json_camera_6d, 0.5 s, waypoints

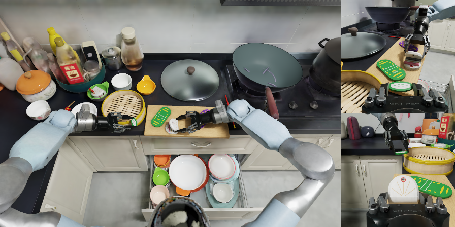R 27 57 990, -93 24 27, -4 -81 58, 66. L -172 41 953, 84 3 55, 33 77 -55, 50. Camera 891, 0 -58 -82
{"right": {"position": [0.027, 0.057, 0.990], "rotation": [-0.358, -0.529, -0.769, -0.040, -0.814, 0.579], "gripper": 0.066}, "left": {"position": [-0.172, 0.041, 0.953], "rotation": [0.435, -0.640, -0.633, 0.334, 0.768, -0.547], "gripper": 0.050}}

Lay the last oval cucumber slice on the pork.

{"right": {"position": [0.027, 0.057, 0.990], "rotation": [-0.362, -0.527, -0.769, -0.042, -0.814, 0.579], "gripper": 0.024}, "left": {"position": [-0.114, 0.041, 0.961], "rotation": [0.451, -0.588, -0.671, 0.194, 0.799, -0.569], "gripper": 0.008}}
